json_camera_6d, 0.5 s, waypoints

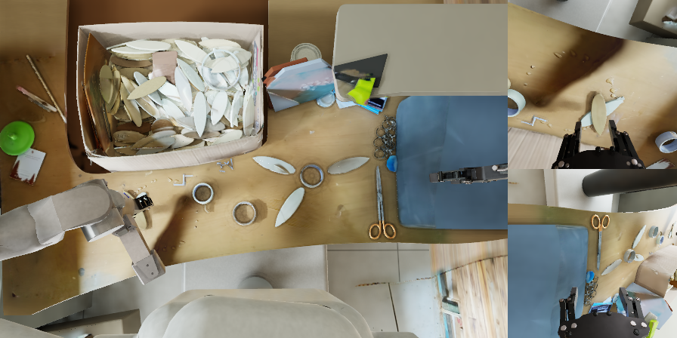R 388 19 872, -58 13 80, -81 -6 -58, 68. L -255 90 938, -6 12 99, -87 47 -11, 44. Camera 988, 0 -17 -98
{"right": {"position": [0.388, 0.019, 0.872], "rotation": [0.028, 0.990, -0.142, -0.812, -0.060, -0.580], "gripper": 0.068}, "left": {"position": [-0.255, 0.090, 0.938], "rotation": [0.483, 0.872, -0.079, -0.873, 0.474, -0.113], "gripper": 0.044}}

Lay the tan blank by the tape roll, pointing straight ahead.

{"right": {"position": [0.387, 0.019, 0.873], "rotation": [0.029, 0.990, -0.141, -0.812, -0.059, -0.580], "gripper": 0.070}, "left": {"position": [-0.265, 0.092, 0.942], "rotation": [0.513, 0.856, -0.067, -0.856, 0.505, -0.112], "gripper": 0.044}}
